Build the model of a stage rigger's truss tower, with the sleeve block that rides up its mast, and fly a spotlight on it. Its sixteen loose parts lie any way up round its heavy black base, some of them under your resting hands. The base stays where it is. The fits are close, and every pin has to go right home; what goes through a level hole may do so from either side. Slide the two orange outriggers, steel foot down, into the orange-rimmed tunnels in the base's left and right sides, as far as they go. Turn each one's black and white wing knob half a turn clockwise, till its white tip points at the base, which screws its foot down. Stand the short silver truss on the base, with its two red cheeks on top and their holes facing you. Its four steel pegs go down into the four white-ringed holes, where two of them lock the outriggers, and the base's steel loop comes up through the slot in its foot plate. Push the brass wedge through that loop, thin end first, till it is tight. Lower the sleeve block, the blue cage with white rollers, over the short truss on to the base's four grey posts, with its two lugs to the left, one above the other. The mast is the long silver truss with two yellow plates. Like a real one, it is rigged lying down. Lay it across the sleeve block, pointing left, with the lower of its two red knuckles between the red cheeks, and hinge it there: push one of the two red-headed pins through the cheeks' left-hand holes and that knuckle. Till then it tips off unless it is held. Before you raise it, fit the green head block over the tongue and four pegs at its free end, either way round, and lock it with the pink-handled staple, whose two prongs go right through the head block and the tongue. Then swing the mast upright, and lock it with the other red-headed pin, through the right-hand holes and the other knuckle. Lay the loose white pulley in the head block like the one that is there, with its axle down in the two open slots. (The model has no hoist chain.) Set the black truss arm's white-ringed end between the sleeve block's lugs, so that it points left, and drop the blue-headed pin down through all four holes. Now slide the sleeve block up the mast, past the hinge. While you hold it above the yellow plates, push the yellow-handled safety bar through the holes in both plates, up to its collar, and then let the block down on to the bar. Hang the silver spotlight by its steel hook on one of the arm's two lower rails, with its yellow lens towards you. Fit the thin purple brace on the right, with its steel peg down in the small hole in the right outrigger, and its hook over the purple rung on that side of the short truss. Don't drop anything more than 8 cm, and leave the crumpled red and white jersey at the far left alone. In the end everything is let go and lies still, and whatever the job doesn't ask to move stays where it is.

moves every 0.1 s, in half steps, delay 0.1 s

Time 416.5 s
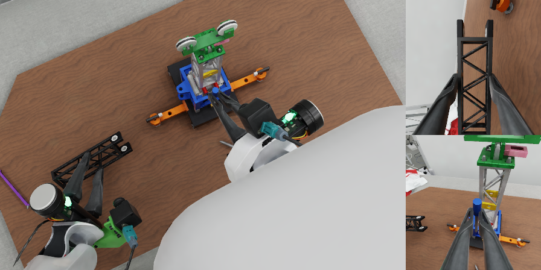C580 R501651289443529577581504559007e564658242 L459682271512538592535585460035e445632207

R479514507502498501493 L517502520522502511490e521534502
R479514507 L518504518522502511490
R481514506503498499493 L519502520521502512490
R482514509 L520502523519502512490
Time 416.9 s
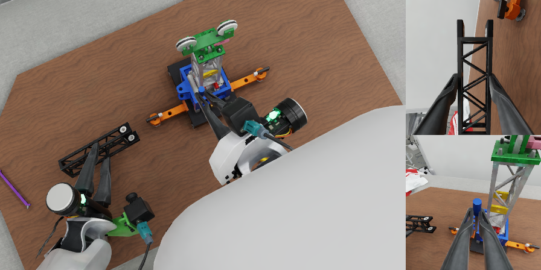C580 R497654291442528577580503560007e561658243 L462682275510524597527593474035e449638208

R482514509 L523502522519502512490
R488508507 L517502515513502509490e524526501
R491508509502498501493 L517502515510502507490e526526497
R492510512 L519504516512500508490
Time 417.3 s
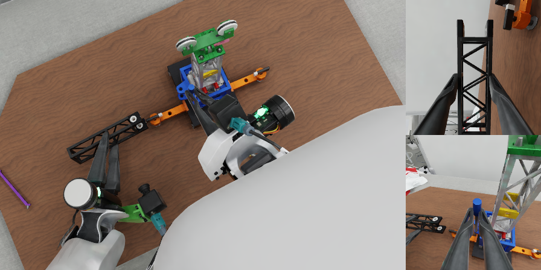C580 R494657292442528576580502560007e558658244 L465682279508513599519597485035e454643211

R492510512 L522502520511502510490
R492508512 L520502519511504510490
R492506512500498500493e500498518 L518500518511504510490
R496504507e503498517 L514498512506504505490e521516497
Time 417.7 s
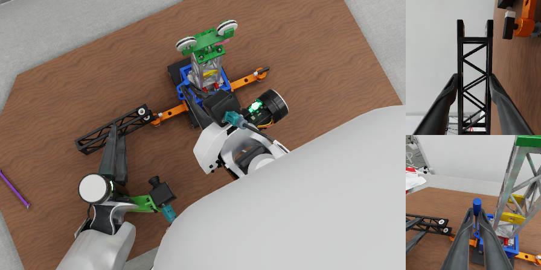C580 R492659295441528576579502561007e557657245 L468683283507506600512599493035e459646213

R497502505 L513498509505504504490e519516494
R497504505 L513502506503502504490
R497504505 L517500511503504504490
R497504505 L514498512504504506490
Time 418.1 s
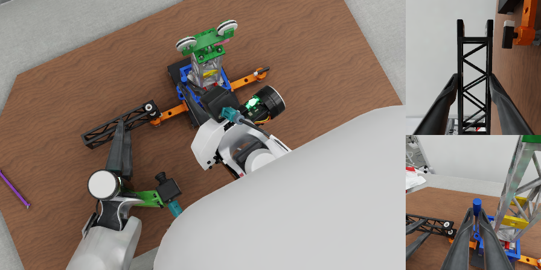C580 R492660296441528576579502561007e557657247 L470683285508504600509600496035e462649214

R496502505502498501493 L514498512504506506490
R496502505 L513498509503506504490e517510502
R498502504 L513496509503504504490e517510497
R498502504 L511500505
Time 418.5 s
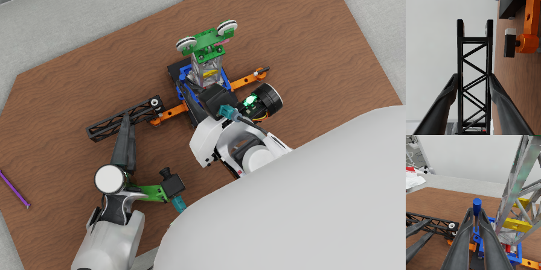C580 R491660297440527576579502562007e557657248 L472683287509502600505600497035e464650215

L512500508504504502490
R498500504 L513500506503506504490
R498502504 L512496508503504504490
L510496507
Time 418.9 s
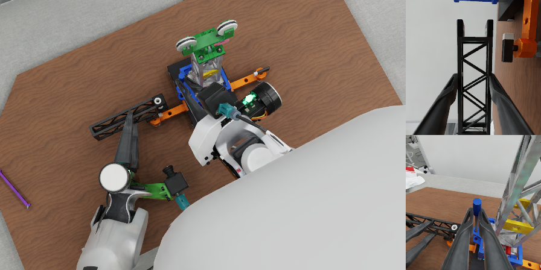C580 R491661297440527576579502562007e556657248 L473683287509501600503600498035e466650215

R497500501 L511498505501504503490
R496500503 L511498505501506503490e513508500
L510498507503506504490e518508500
R499502502e504498511 L509500504
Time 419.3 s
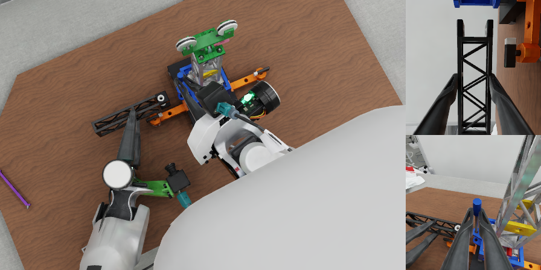C580 R490661298440527576579501562007e556657249 L474683288511501599501600499035e468651216

R499502502e504498511 L513498506
R500502504 L513498506502504501490
L510496507503504504490
R499500502 L510496507503504504490
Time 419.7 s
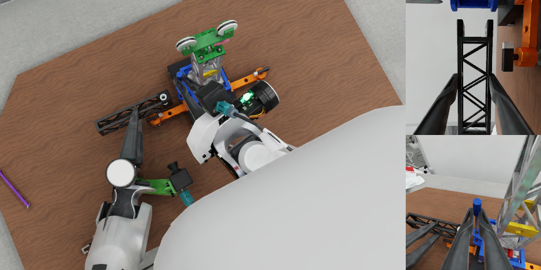C580 R490662298440527575579502562007e556657250 L474683289510501599500600499035e470652216

L509496504
L507496504
L508496502e509504500
L508498502e509504500
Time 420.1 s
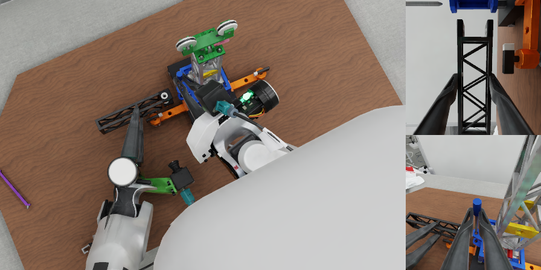C580 R490662298440527575579502562007e556656250 L475683290511500599499600500035e470652217

L508498502
L504498502
hold
hold
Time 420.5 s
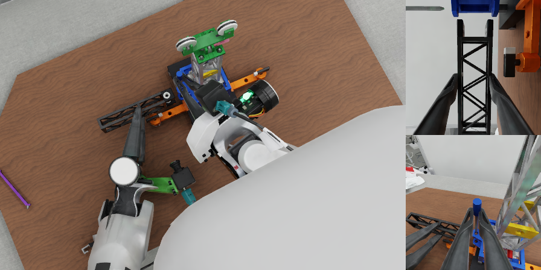C580 R490662298440527575579502562007e556656250 L476683290512500599499600500035e471652217

hold
hold
hold
L502500501
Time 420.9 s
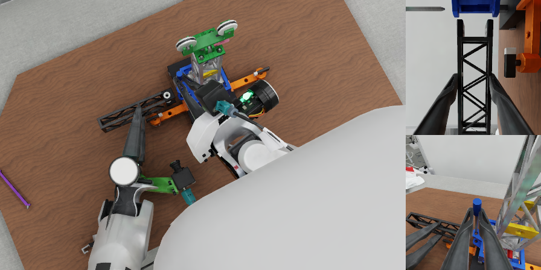C580 R490662298440527575579502562007e556656250 L476683290512500599499600501035e471652217

L504500502
hold
hold
L502500501
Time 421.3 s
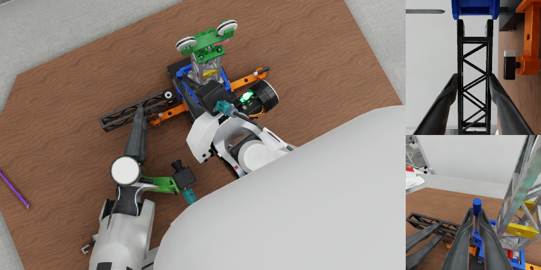C580 R490662298440527575579502562007e556656250 L476683290512500599499600500035e471652217

L504500502
L504502502
L504502502
L504498502
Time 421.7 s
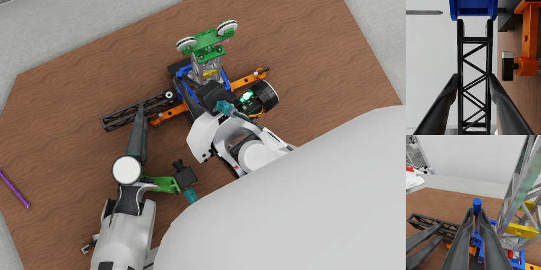C580 R490662298440527575579502562007e556656250 L477683290512500599499600500035e472652217

L504498502
L504498502e513506497
L505498503e513506497
L504500502
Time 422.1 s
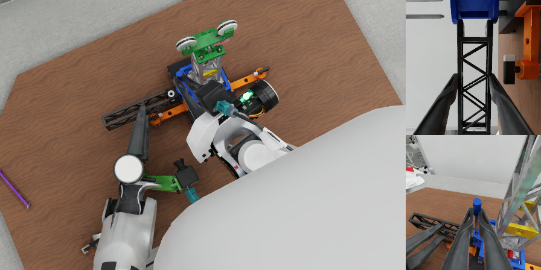C580 R490662298440527575579502562007e556656250 L477683290512500599498600500035e473653217

L505498503
L505498503
L504500502
hold
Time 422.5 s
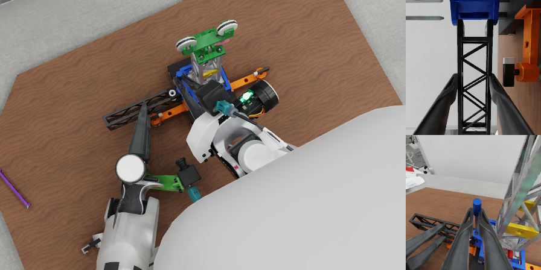C580 R490662298440527575579502562007e556656250 L478683291512500599499600500035e473653217

hold
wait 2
L502500501
L504500502
L505500503
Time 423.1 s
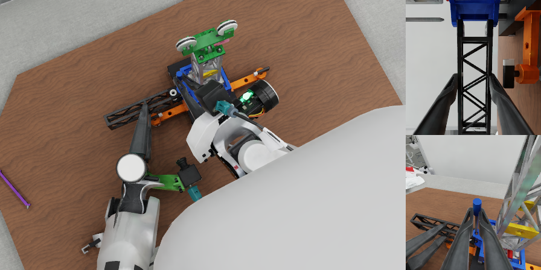C580 R490662298440527575579502562007e556656250 L478683291512500599499600500035e474653217

L505500503
L505500503
L505500503
L504500502
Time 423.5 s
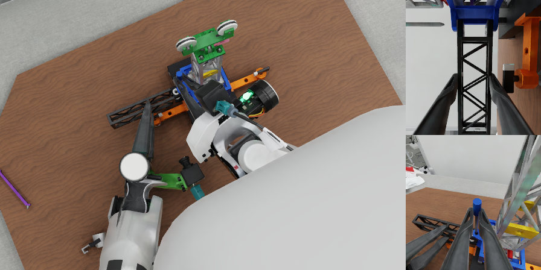C580 R490662298440527575579502562007e556656250 L479683291512500599499600500035e474653218

L504500502
L505500503
L505500503
L505500503
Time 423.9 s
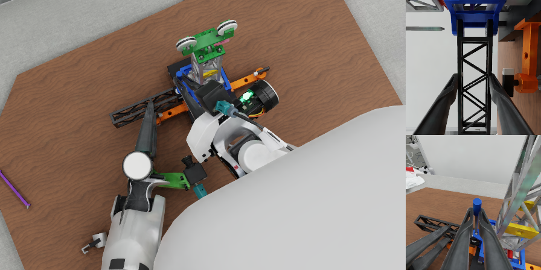C580 R490662298440527575579502562007e556656250 L480683292512500599499600500035e475653218

L504500502
hold
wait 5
R499504502500498500509
R499506502
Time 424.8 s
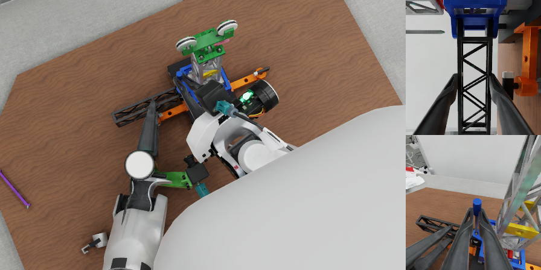C580 R490662298440527575578502562007e556656250 L481683292512500599499600500035e475653218

R499506502501500498500
R500506500
hold
hold
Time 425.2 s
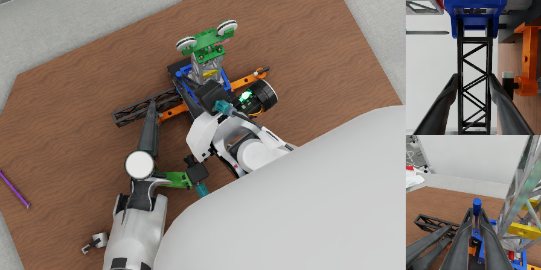C580 R490663299440527575578501562008e556656250 L481683292512500599499600500035e475653218

R500502500
R500504500
R500504500
R500504500
R500504500
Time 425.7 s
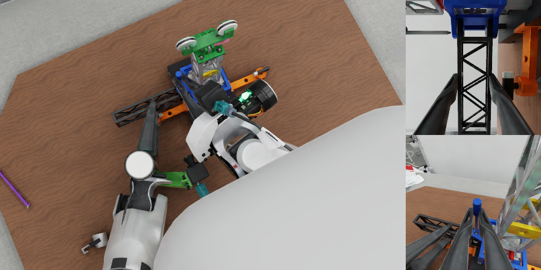C580 R490663299440527575578501562008e556656250 L481683292512500599499600500034e475653218

R501506498
R501506498
R498506499
R498506499
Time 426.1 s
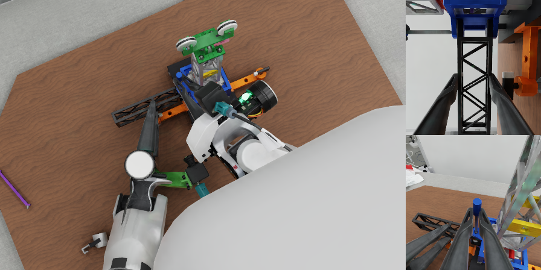C580 R490664299440527575578501562008e556656250 L481683292512500599499600500034e475653218

R500506500
R500504500
R500506500
R500508500
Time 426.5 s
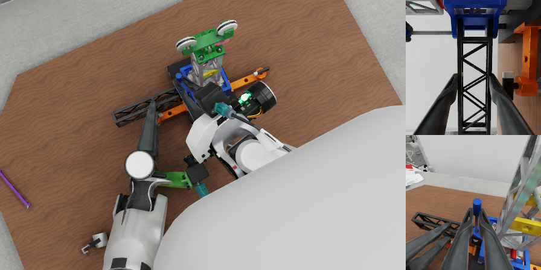C580 R490665299440527575578501562008e556656250 L481683292512500599499600500034e475653218

R500506500
R500506500
R500506500
R500506500
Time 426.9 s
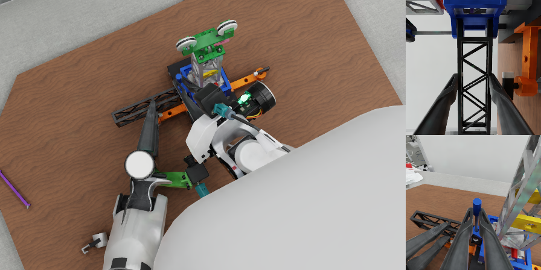C580 R490666299440527575578501562008e556656250 L481683292512500599499600500034e475653218

hold
hold
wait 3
R500504500
R500508500
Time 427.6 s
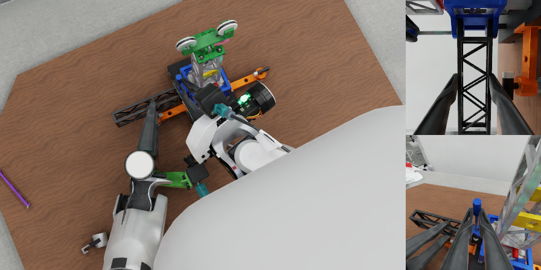C580 R490667299440527575578501562008e556657249 L481683292512500599499600500034e475653218

R500512500
R500514500
R500514500
R500514500
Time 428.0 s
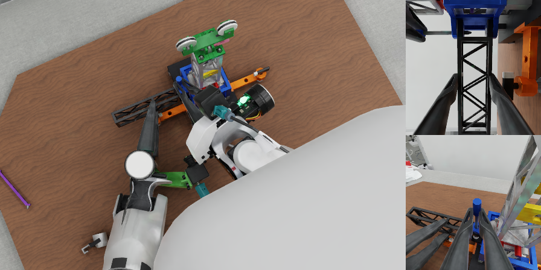C580 R490669299440527575578501562008e555657249 L481683292512500599499600500034e475653218

R502512501
R502508501
R500508500
R500510500
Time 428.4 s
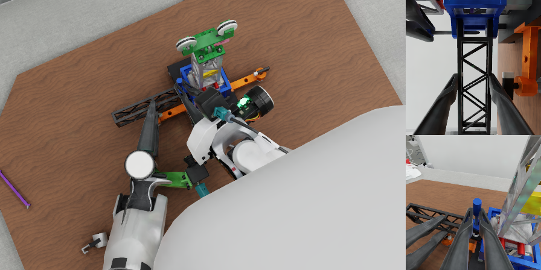C580 R490671299440527575578501562008e555657249 L481683292512500599499600500034e475653218

R500508500e505498509
R500506500e504498511
R502506501
R502506501
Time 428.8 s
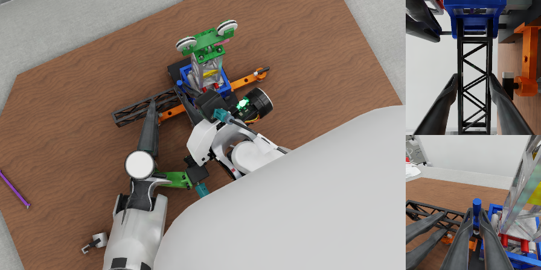C580 R490673298440527575578501562008e555656250 L481683292512500599499600500034e475653218

R499506502
R500506500
R500504500
R500506500
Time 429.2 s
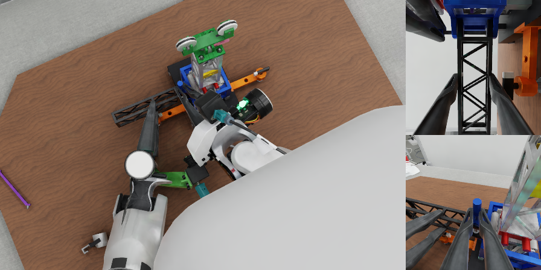C580 R490674298440527575578501562008e555656250 L481683292512500599499600500034e475653218

R500506500
R499504502
R499504502
R500506500
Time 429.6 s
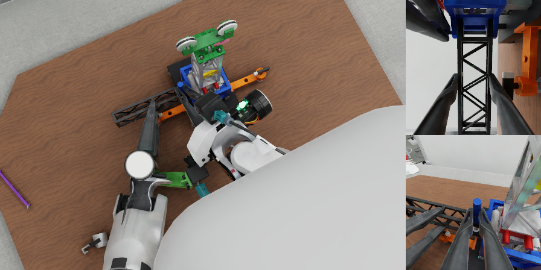C580 R490675298440527575578501562008e555656250 L481683292512500599499600500034e475653218

R500506500
R500506500
R499504502
hold
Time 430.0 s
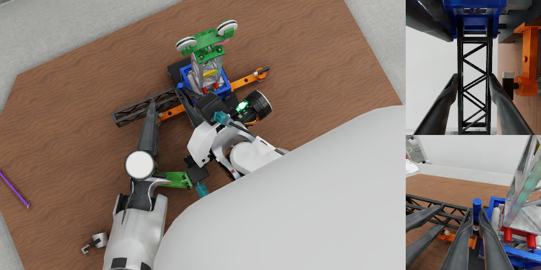C580 R490676298440527575578501562008e555656250 L481683292512500599499600500034e475653218

hold
hold
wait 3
R502500501501500498514
R502500501501500498506
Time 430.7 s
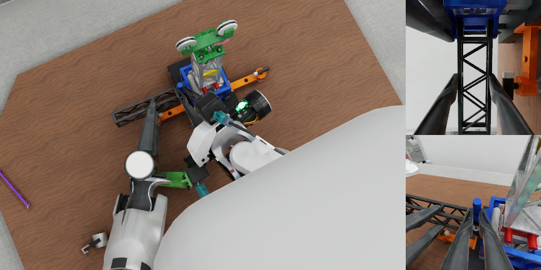C580 R490677299440527575578501562010e554656250 L481683292512500599499600500034e475653218

hold
hold
hold
hold
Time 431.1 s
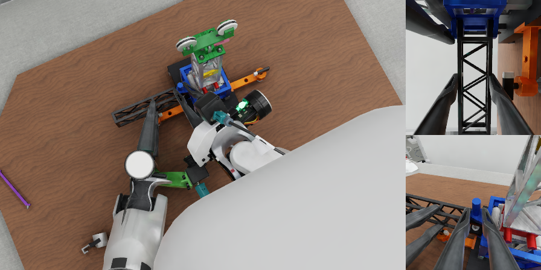C580 R490677299440527575578501562014e555656250 L481683292512500599499600500034e475653218

hold
R503498495
R507496490
R510500489
R509500491
R506500492
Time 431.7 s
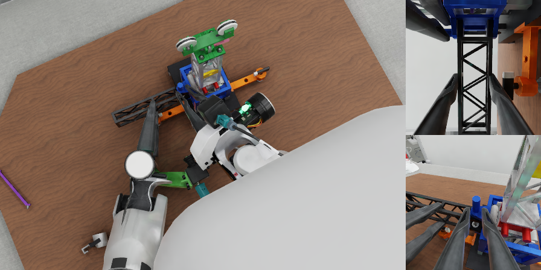C580 R491676297440527575578500562014e556657249 L481683292512500599499600500034e475653218

R506500492
R506500492
R505500494
R505502494
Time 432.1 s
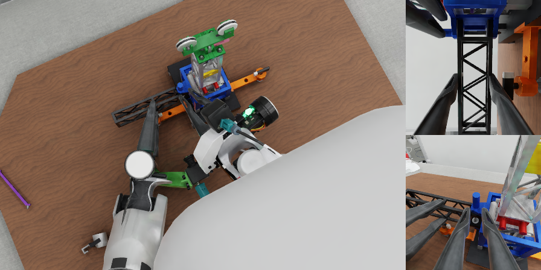C580 R492675296440527575578500562014e558657248 L481683292512500599499600500034e475653218

R505502494
R505500494
R503500495
R503500495
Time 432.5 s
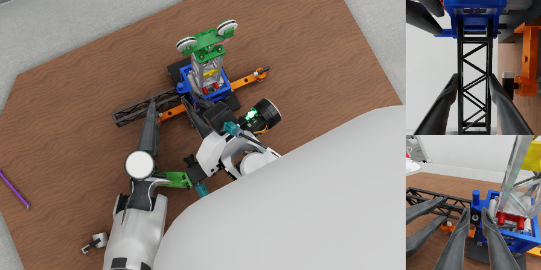C580 R493675295440527575578500562014e559657247 L481683292512500599499600500034e475653218

R505500494
R505502494
R505502494
R504500495
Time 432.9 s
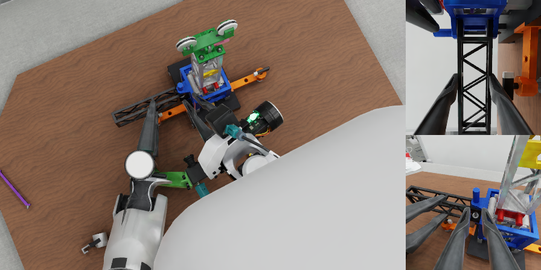C580 R494675294440527575578500562014e560657247 L481683292512500599499600500034e475653218

R504500495
R503500495
R502502496
hold
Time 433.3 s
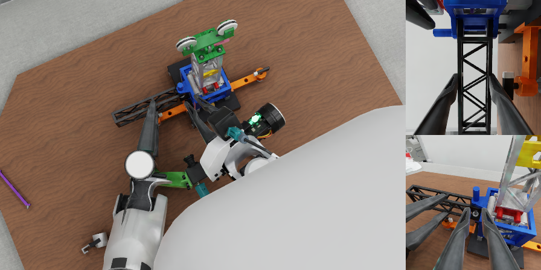C580 R494674293440527575578500562014e561658246 L481683292512500599499600500034e475653218

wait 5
R511504492498496499507
R519506485497494496507
R522506482495492496505
R520504483497492496500
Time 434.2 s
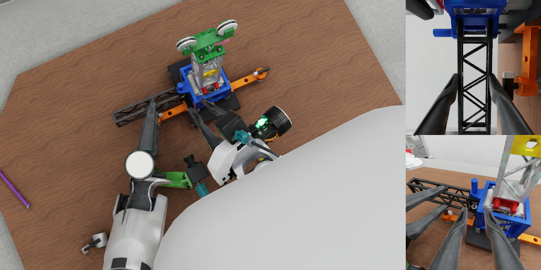C580 R497675291438529573576500565020e564658245 L481683292512500599499600500034e475653218

R519508485497492496500
R521508484497492496500
R523508485497492496500e524498483
R521510484497492496500e522498482
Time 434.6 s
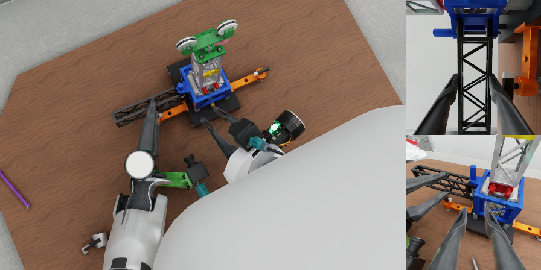C580 R501676288435532569572499569021e570657244 L481683292512500599499600500034e475653218

R523510485497494496500
R523508485497492496500
R523508485497492496500
R519506489497494496500
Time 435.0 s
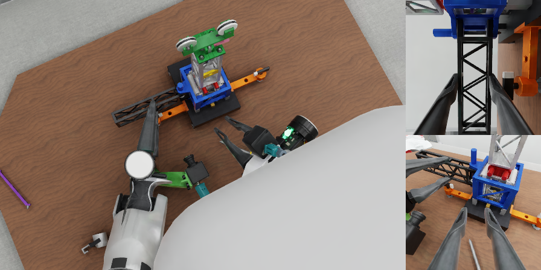C580 R506678285432535565569499573021e575657242 L481683292512500599499600500034e475653218

R519508489496494498500
R521510488496494498500
R522512486497494496500
R522512486497492496500
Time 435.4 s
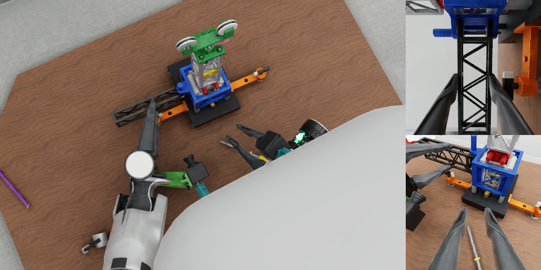C580 R510680282430538561565499576021e580655241 L481683292512500599499600500034e475653218

R522510486497492496500
R523510489497492496500
R521510488497492496500
R519508489
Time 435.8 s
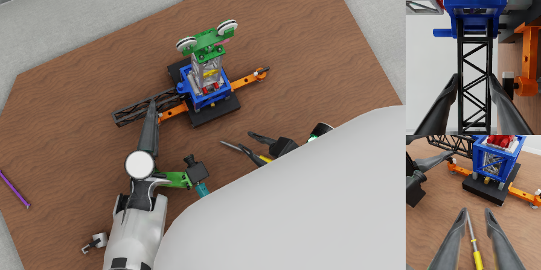C580 R515683279428541556561499580021e584653241 L481683292512500599499600500034e475653218

R519510489498494499500
R519514489497492496500
R521516490498492495500
R521514490497492496500
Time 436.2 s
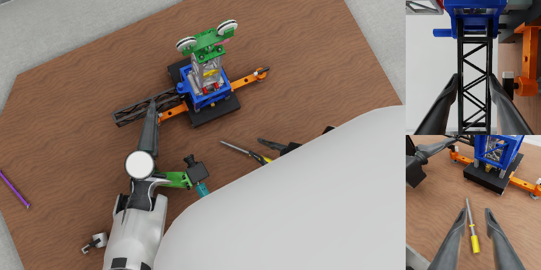C580 R519685277426543552557498582021e588651240 L481683292512500599499600500034e475653218

R521514490497492496500
R518514491497492496500
R515512492497494496500
R515510492496496498500
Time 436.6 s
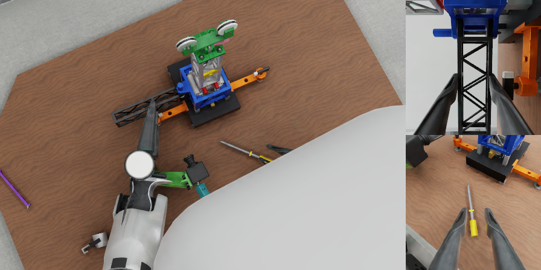C580 R523688275425546547552498586021e591650241 L481683292512500599499600500034e475653218

R512508493498496499500
R509510495499494497500
R506510496497494496500
R506508496497494496500
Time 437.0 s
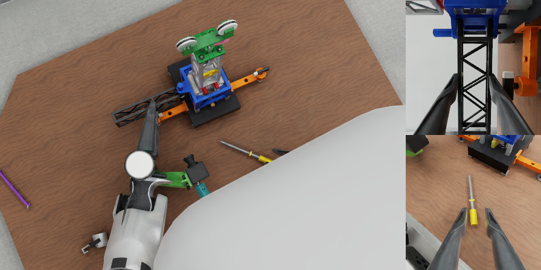C580 R525690274424548543549499587021e592649241 L481683292512500599499600500034e475653218

R504508495
R504508497498496499500
R504508497498494499500
R504506497
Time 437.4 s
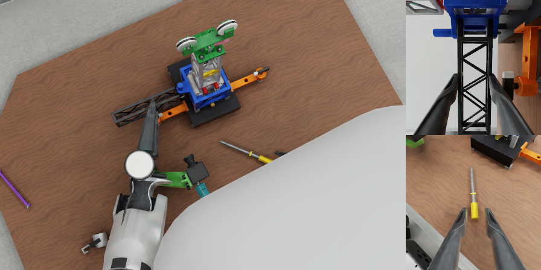C580 R527692273423550540546500589021e593648242 L481683292512500599499600500034e475653218

R502504496498496499500
R501504498
R503506499501498498500
R503504499500496500500
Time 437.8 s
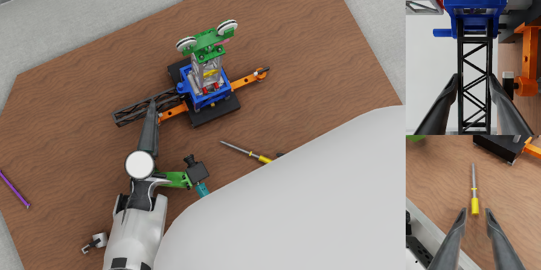C580 R527693272423551538544500590021e593648242 L481683292512500599499600500034e475653218

R501504498
R503504499498498499500
R501504498
R501504498499496497500
